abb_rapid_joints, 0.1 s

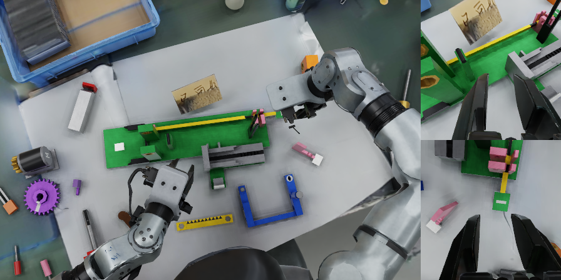R joints -88 -71 86 19 31 9 72, 296 -213 76, -6 27 -96, 100 -5 -7, 32. L joints -36 63 -44 -47 -74 33 36, 246 29 86, 65 -55 -53, -66 -75 -2, 25. Camera 155 4 824, 17 -5 -98, -30 -95 0
T_ROB_R: MoveAbsJ [-87.9,-71.2,85.5,19.2,31.4,9.5,72.0], vmax, fine, tool0;
T_ROB_R: g_MoveTo 31.8;
T_ROB_L: MoveAbsJ [-36.4,63.3,-44.5,-46.6,-73.9,32.9,35.6], vmax, fine, tool0;
T_ROB_L: g_MoveTo 25.4;

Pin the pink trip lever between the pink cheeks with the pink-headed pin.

T_ROB_R: MoveAbsJ [-88.2,-73.4,85.3,18.8,30.1,3.3,74.4], vmax, fine, tool0;
T_ROB_R: g_MoveTo 32.2;
T_ROB_L: MoveAbsJ [-39.1,66.3,-44.0,-45.0,-78.5,36.9,34.4], vmax, fine, tool0;
T_ROB_L: g_MoveTo 26.1;
